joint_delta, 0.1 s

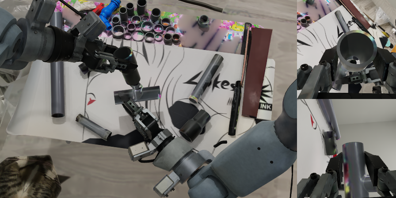R joints -162 -73 61 101 40 -34 82, 517 27 79, 87 49 1, 0 -1 100, 33. L joints 131 59 -74 -73 -104 21 54, 551 -2 212, -6 -78 -63, -87 -27 42, 43. Camera 171 41 1043, 32 -7 -94, -22 -97 0

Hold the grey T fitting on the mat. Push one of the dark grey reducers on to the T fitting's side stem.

R500500500500500500500467 L503500501493502490488457
